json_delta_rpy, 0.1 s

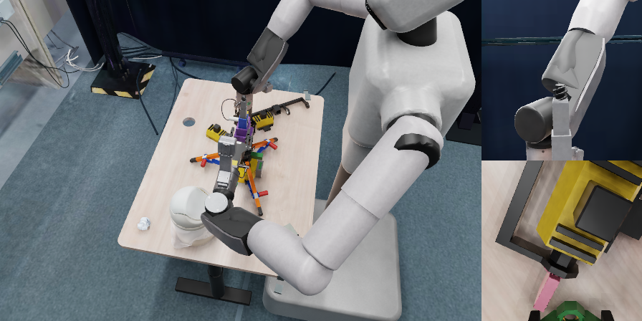R 382 -243 29, 1 1 -100, -86 50 -1, 47. L 357 -28 265, -1 -100 0, -100 1 -1, 40. Camera 214 696 1121, 11 -59 -80, -98 -19 0

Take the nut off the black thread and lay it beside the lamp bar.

{"right": {"position": {"x": -0.5, "y": 0.3, "z": -0.9}, "grip": 0.50}, "left": {"grip": 0.57}}
